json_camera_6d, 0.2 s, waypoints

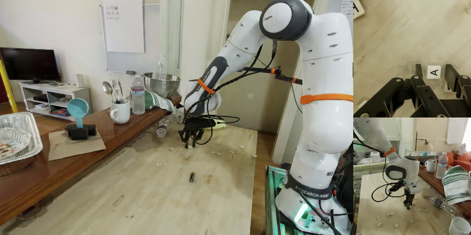R 71 148 985, -4 92 38, -95 9 -31, 38. Camera 525, 4 -92 -39
{"arm": {"position": [0.071, 0.148, 0.985], "rotation": [0.321, 0.375, -0.870, -0.946, 0.088, -0.312], "gripper": 0.038}}

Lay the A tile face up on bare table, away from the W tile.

{"arm": {"position": [0.072, 0.147, 0.983], "rotation": [0.328, 0.369, -0.870, -0.944, 0.093, -0.317], "gripper": 0.000}}
